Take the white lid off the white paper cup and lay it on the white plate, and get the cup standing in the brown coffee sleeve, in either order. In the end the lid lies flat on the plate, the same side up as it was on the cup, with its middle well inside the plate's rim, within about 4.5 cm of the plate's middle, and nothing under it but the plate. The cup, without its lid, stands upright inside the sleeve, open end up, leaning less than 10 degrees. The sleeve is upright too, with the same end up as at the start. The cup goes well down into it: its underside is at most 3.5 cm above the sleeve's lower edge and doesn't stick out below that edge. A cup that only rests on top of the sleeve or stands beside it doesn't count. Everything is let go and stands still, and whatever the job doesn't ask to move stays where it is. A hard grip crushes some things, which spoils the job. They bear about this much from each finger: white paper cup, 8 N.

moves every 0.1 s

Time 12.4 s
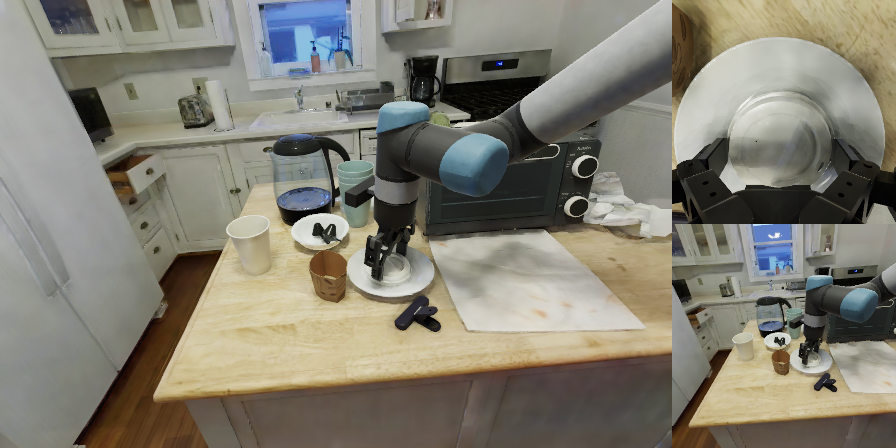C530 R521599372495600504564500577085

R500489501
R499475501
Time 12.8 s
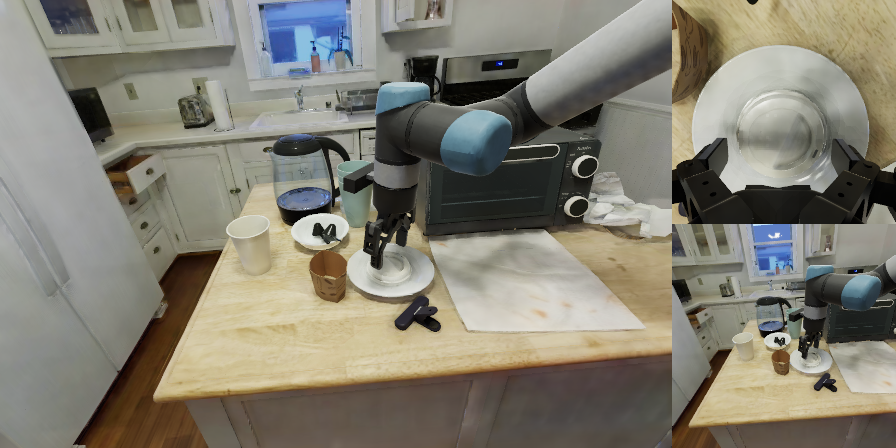C530 R521592372495600504564500577085

R475450500509505507500
R453463499515509512500
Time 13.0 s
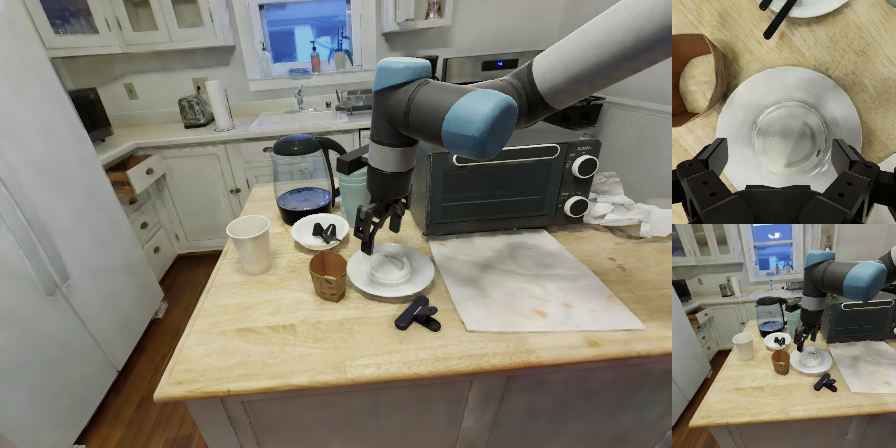C530 R515581372490599511567499574085

R439476498517510514500
R426492497521512516500
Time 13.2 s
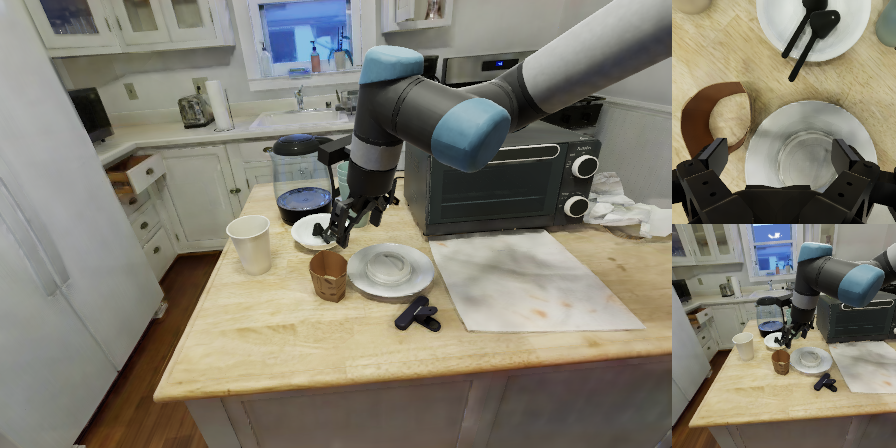C530 R503578372481595524572497569085

R425499496522512517500
R423505496522513517500
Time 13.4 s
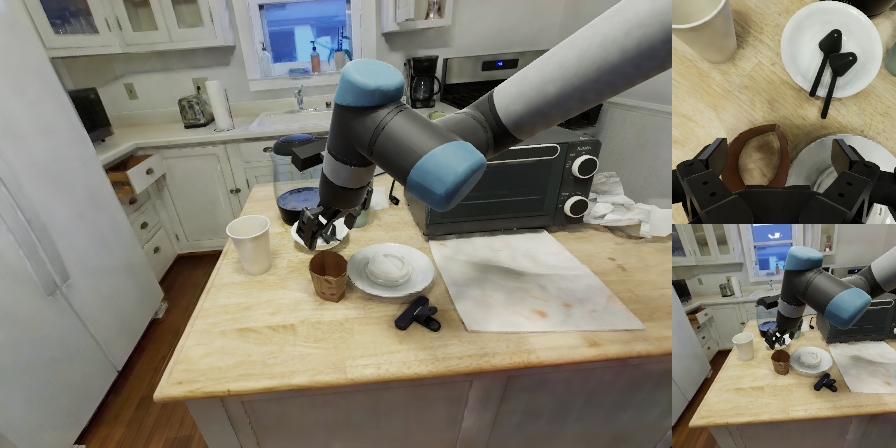C530 R489578371474588539578496563085

R423505497522513518500
R430504497519512516500
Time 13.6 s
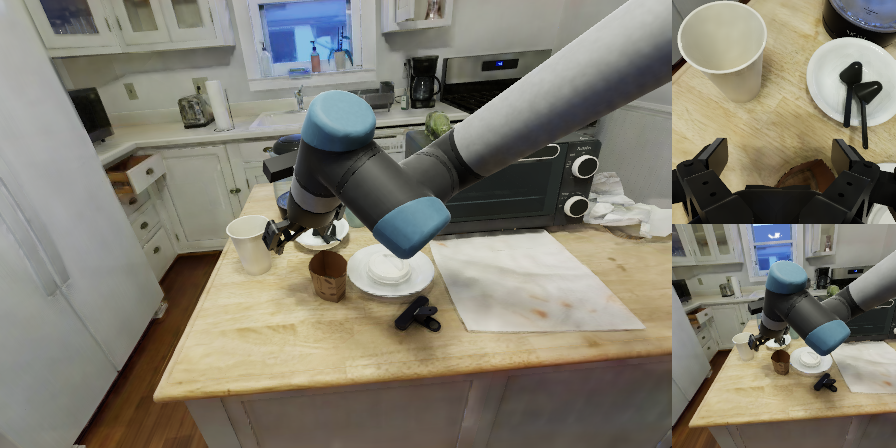C530 R475578370468579552583497556085

R437504497518510514500
R456503498512507510500
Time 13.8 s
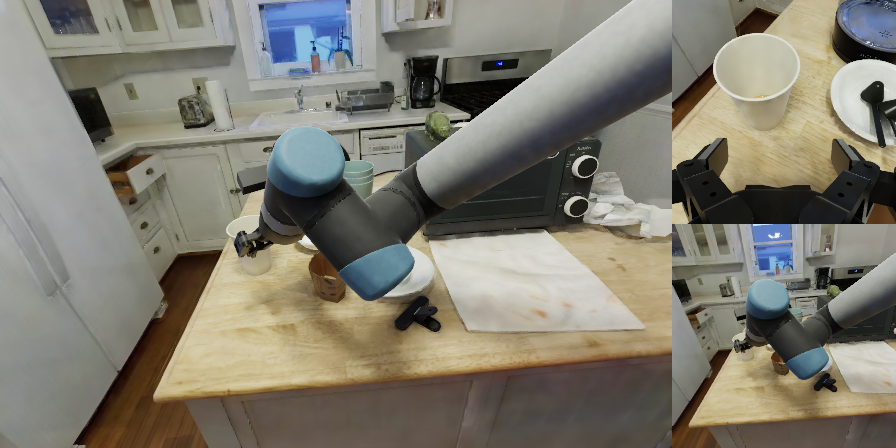C530 R467579370465572560586498551085

R470503498509505507500
R488502499504503503500
